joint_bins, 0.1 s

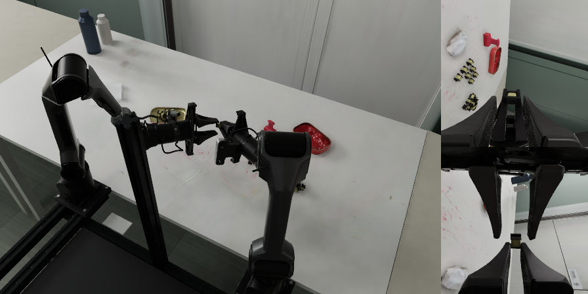R joints 26 103 -37 -43 -58 -59, 321 -2 156, 47 86 -18, 27 5 96, 12. L joints -49 95 -24 -10 -57 -102, 301 27 158, 77 -60 -19, 28 6 96, 33. Camera -400 -388 925, 60 33 -72, 49 -87 0

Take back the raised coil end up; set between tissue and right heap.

128 128 128 128 128 128 14 126 118 137 126 129 129 87
